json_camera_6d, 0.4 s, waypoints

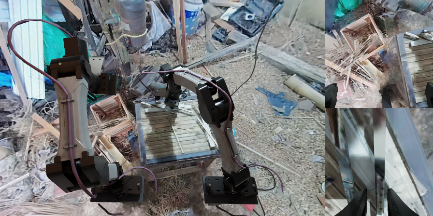R 53 -13 994, -1 53 85, 31 -80 50, 20. L -222 -72 701, 2 8 100, 100 1 -2, 90. Camera 869, -1 -53 -85
{"right": {"position": [0.053, -0.013, 0.994], "rotation": [-0.949, -0.271, 0.159, 0.315, -0.805, 0.503], "gripper": 0.020}, "left": {"position": [-0.222, -0.072, 0.701], "rotation": [0.014, -0.997, 0.080, 1.000, 0.013, -0.020], "gripper": 0.090}}

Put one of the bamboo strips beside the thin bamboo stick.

{"right": {"position": [0.055, -0.011, 0.996], "rotation": [-0.946, -0.279, 0.165, 0.324, -0.801, 0.503], "gripper": 0.019}, "left": {"position": [-0.222, -0.072, 0.701], "rotation": [0.014, -0.997, 0.080, 1.000, 0.013, -0.021], "gripper": 0.090}}
